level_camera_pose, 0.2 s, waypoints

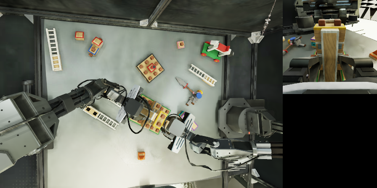R 249 622 -144, -43 87 23, -50 -2 -87, 31. L 180 629 -100, 84 26 -48, -50 0 -87, 31. Camera 711, 24 97 -4, 97 -24 0
R562656214457587523450498413031 L545657225584526452450500413031

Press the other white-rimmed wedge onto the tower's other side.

R561657216458588523449498414000 L547657223583526451449500414000
